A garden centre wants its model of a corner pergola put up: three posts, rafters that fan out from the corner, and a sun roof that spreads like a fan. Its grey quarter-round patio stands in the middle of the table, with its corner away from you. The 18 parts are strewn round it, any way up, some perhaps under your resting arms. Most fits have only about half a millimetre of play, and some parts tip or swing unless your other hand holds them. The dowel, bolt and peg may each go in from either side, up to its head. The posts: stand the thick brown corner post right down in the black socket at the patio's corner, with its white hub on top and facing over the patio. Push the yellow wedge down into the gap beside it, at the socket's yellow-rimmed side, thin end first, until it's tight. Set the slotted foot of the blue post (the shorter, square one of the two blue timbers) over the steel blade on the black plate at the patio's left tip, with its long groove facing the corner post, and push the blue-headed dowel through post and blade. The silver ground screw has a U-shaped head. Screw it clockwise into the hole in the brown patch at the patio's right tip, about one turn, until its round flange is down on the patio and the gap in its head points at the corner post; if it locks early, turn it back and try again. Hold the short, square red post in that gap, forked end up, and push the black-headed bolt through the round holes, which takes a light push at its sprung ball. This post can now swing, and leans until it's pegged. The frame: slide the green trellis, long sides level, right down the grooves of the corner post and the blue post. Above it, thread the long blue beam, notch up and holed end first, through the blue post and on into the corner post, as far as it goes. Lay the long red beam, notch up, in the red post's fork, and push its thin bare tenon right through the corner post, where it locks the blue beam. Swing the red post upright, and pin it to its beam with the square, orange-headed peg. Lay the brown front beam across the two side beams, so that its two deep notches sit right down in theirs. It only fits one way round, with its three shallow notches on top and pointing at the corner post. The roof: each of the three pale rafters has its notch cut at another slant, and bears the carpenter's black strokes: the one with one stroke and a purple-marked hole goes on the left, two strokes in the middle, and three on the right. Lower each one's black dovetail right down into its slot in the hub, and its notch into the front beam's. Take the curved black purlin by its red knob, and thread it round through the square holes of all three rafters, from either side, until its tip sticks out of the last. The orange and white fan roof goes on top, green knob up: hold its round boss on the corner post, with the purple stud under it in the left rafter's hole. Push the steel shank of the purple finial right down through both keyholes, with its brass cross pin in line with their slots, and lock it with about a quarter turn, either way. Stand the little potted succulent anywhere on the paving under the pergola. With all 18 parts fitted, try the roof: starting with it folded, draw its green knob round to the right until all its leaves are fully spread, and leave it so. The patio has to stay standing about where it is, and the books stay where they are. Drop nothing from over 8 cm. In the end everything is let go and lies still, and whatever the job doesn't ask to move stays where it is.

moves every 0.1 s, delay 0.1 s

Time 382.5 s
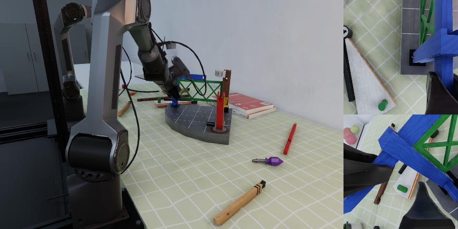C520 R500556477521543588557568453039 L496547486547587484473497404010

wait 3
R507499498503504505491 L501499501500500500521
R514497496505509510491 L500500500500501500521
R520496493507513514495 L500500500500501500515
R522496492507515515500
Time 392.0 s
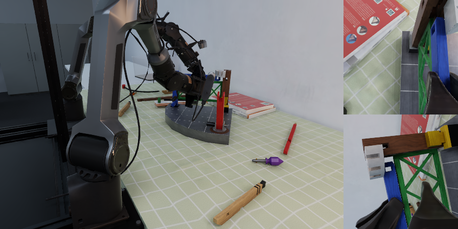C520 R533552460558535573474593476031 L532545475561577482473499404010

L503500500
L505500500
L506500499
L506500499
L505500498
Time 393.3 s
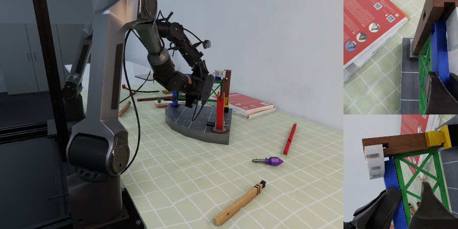C520 R533552460558535573474593476031 L537545474561577482473499404010

hold
L504499499
L507499498
L508499498
L509499498
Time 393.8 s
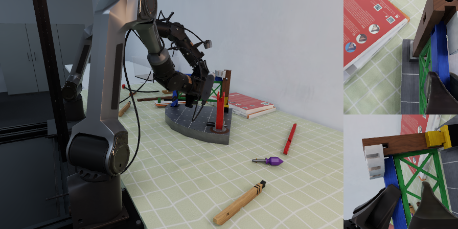C520 R533552460558535573474593476031 L538545474561577482473499404010

L506499498
L503499499
hold
hold
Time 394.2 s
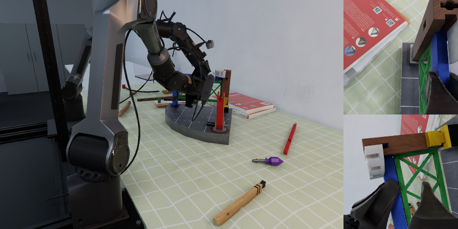C520 R533552460558535573474593476031 L539545474561577482473499404010

hold
L503499499
L505499499
L506499498
L506499498
L504499499
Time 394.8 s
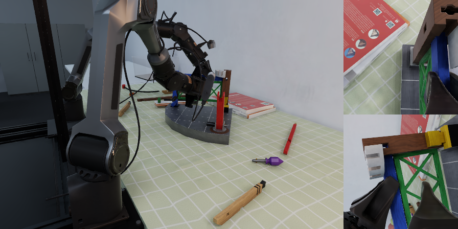C520 R533552460558535573474593476031 L541545473561577482473499404010

L502499499
L502499499
L502499499
L502499499
L502499499
L502499499
L502499499
L502499499
L502499500
L502499499
L502499499
L502499500
R512503502493498496493 L501499501500500500521
R524506504487496492493 L500499502500500500521
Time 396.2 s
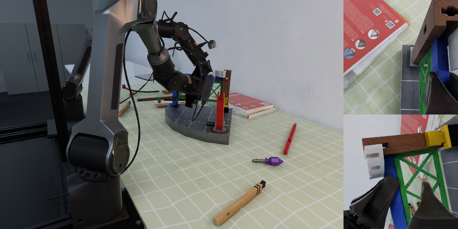C520 R533552460558536573474593475029 L541545473561578482473499404012

R534507504482493489500 L500500502500500500515
R537511504480492488500 L498502502
R537514501478492488500 L496498503
R537514499478491488500 L494495504
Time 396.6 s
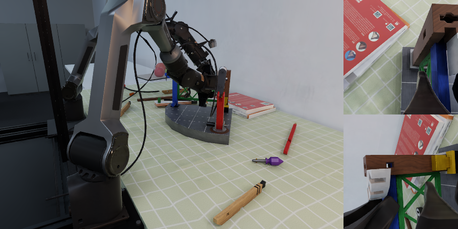C520 R544553460558541570486590458024 L542544473561577482473499404029

R536513496478491488500 L490486505
R537513493479491488500 L486477506
R536512491479490488500 L483469506
R536512490479490489500 L481466508
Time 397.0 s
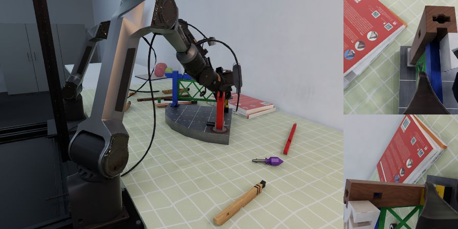C520 R556557458558549565502579439024 L540541473560577481472499404029

R535512489479489489500 L485476508
R535511489479488489500 L490487507
R534511487480487490500 L494496506
R533511486480487490500 L495499505
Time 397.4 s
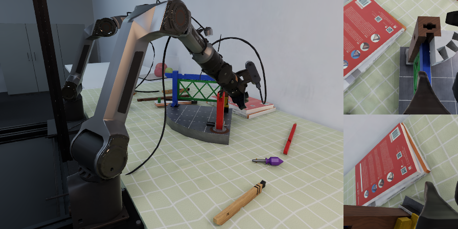C520 R568560454557556560519562424024 L537534473561577481472499404029

R532511485481485490500 L495499505
R531512485483485491500 L495498505
R530513485483484492500 L495498505
R529514485484484492500 L495499505
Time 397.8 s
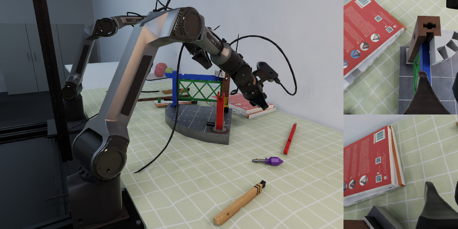C520 R579563448554562557538543418024 L537534473561577481472499404029

R528515484484483492500 L495499505
R527517483485482492500 L495498505
R526518483486481493500 L495498505
R524519483487480493500 L495498505
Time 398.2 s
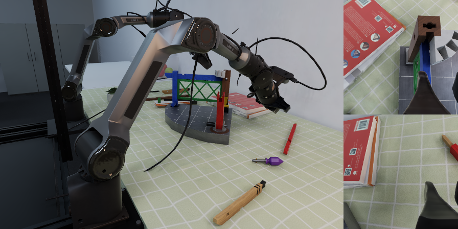C520 R588568441550567555557523421024 L537534473561577481472499404029

R515514490492486496500 L495498505
R512513491494487496500 L495499505
R511512492495488496500 L496499505
R512512492494487495500 L497499503
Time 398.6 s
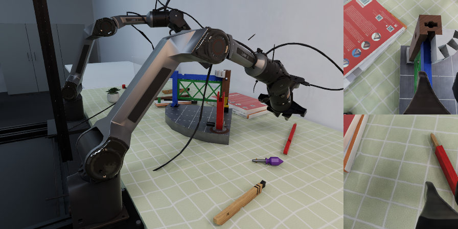C520 R594572435545570556570511430024 L537533474561577481472499404029

R508509494496491497500 L497501502
R506508496497492498500 L498501501
R505507497498493498500 L498501501
R505507497499493499500 L498501501
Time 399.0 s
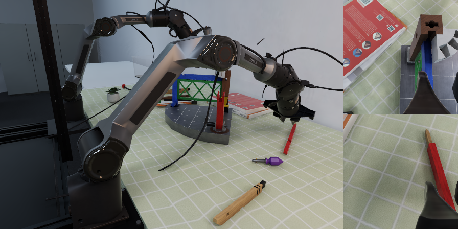C520 R597575432543571557577504437024 L537533474561577482472499404029

R505507497499493499500 L498501502
R505506497499494499500 L498501501
R504506497499494499500 L498501501
R504506497499494499500 L498500501
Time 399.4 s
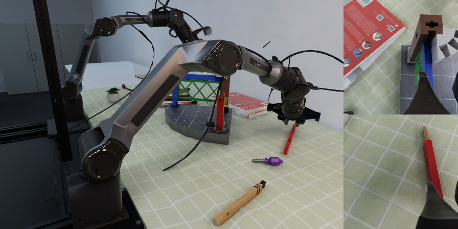C520 R599577429541571558582500442024 L537533474561577482472499404029

R502505499500495500500 L498501501
R500504501 L498501501
R499503503 L498501501
R499502504 L498500501
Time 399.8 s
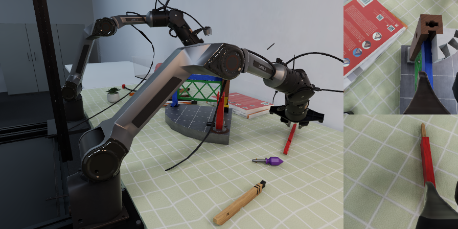C520 R600578428539571558584498446024 L537533474561577482472499404029

R499502504 L498500501
R498502503 L498501501
R498502503 L498501501
R499503503 L498501501
R498503503 L498501501
R498503503 L498501502
R498503503 L499501501
R498503503
R498503503
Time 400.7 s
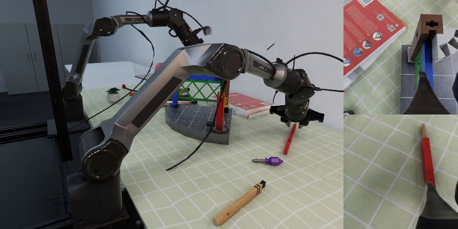C520 R600577428539571559584498446024 L536533475561577482473499404029

R499502503
R499501502
hold
hold
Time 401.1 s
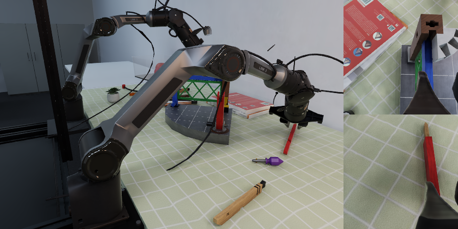C520 R600578429538571559584500446024 L536533475561577482473499404029

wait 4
R504506507
R506512512
R506515514500500499500
R502513510
R503511508
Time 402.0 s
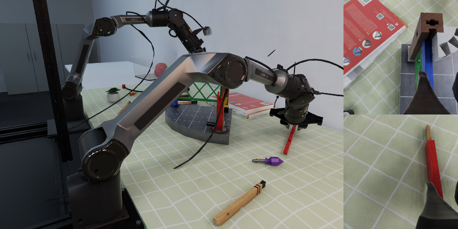C520 R601581432538570560585500447024 L536533475561577482473499404029

R506507507
R507506507
R505507507
R502506505
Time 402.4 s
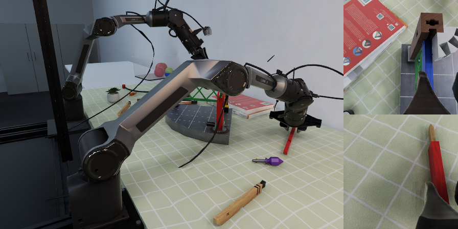C520 R603584434539570560585499447024 L536533475561577482473499404029

R501506505
R502506505
R503507506
R501506505
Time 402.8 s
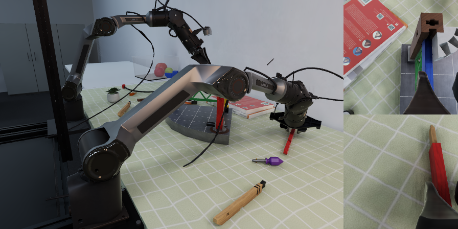C520 R604586435539570560584499447024 L536533475561577482473499404029

R499504503
R499502502
hold
hold
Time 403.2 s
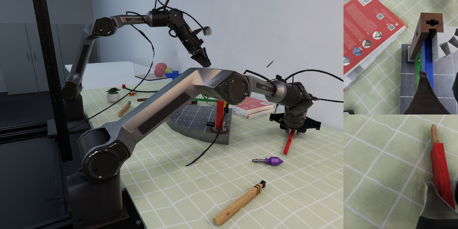C520 R604587436539570560584499447024 L536533475561577482473499404029

hold
R499502501
R499501501
hold
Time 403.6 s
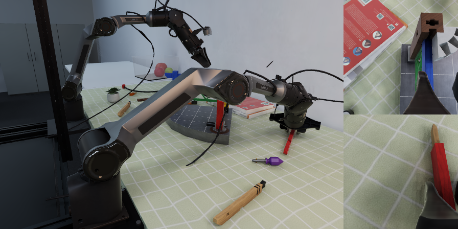C520 R604587436539570560584499447024 L536533475561577482473499404029

hold
hold
R500500500501500500476
R500500500501500500476
R500501500500500500490
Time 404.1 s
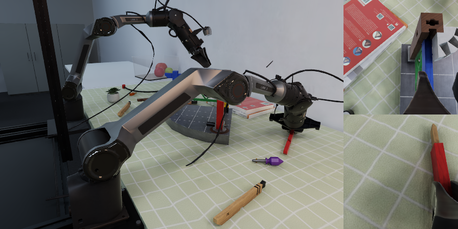C520 R604587436539570560584499446010 L536533475561577482473499404029

R500501500500500500491
R500501500500500500491
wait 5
R500489499 L495496486497503496500
R500478499 L490492472493506493500
R500473499 L491489466492508490500
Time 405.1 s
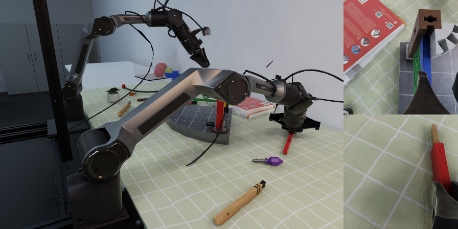C520 R604587436538571560585499447009 L534534473560577480472497404029

R492464504501499499491 L491485463491507488500
R484457508501498498491 L489484461490505486500
R479457511501497499491 L488485463490503486500
R473460513501496500491 L489488465490499487500
